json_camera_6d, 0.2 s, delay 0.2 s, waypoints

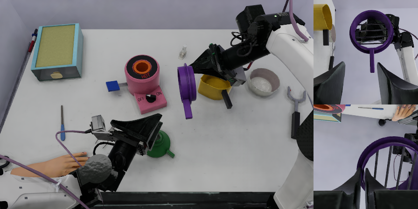R 98 -96 631, -76 33 56, 9 91 -41, 4. L -4 43 586, 43 -82 39, -4 -45 -89, 48. Camera 727, 1 -51 -86
{"right": {"position": [0.098, -0.096, 0.631], "rotation": [0.643, 0.262, 0.719, 0.092, 0.906, -0.412], "gripper": 0.004}, "left": {"position": [-0.004, 0.043, 0.586], "rotation": [-0.903, -0.364, 0.229, -0.044, -0.450, -0.892], "gripper": 0.048}}

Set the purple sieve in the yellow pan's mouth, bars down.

{"right": {"position": [0.099, -0.095, 0.631], "rotation": [0.650, 0.259, 0.715, 0.094, 0.906, -0.414], "gripper": 0.000}, "left": {"position": [0.010, 0.040, 0.572], "rotation": [-0.889, -0.351, 0.294, -0.116, -0.449, -0.886], "gripper": 0.049}}
